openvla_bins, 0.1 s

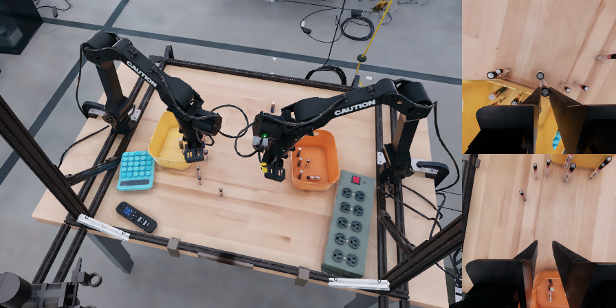R 101 28 1040, -35 49 80, 10 -83 55, 24. L -105 -16 1116, 14 53 83, 10 83 -55, 13. Camera 993, 0 -56 -83

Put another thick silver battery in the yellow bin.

105 132 131 130 118 135 82 118 121 120 128 130 132 0
